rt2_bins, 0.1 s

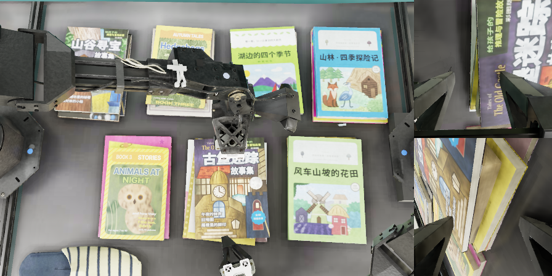R -195 -34 37, 84 25 -48, -45 -16 -88, 59. L 33 -26 56, -14 2 -99, -99 -4 14, 40. Camera -169 0 809, 25 2 -97, 2 -100 -2

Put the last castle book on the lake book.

0 128 128 128 128 128 128 1 128 128 128 128 128 128 94
